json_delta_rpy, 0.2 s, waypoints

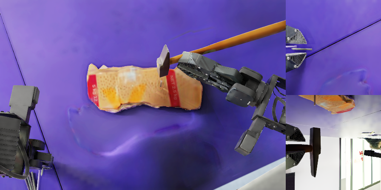R 392 -150 166, 77 64 0, 0 0 100, 21. L 347 224 20, 0 0 -100, -45 -89 0, 21. Camera 152 52 847, 29 -13 -95, -40 -92 0

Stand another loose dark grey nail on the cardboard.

{"right": {"position": {"x": 0.1, "y": -0.2, "z": 0.0}, "grip": 0.00}, "left": {"position": {"x": 0.1, "y": -0.6, "z": -4.4}, "rotation": {"roll": 0.0, "pitch": 0.1, "yaw": 0.1}}}
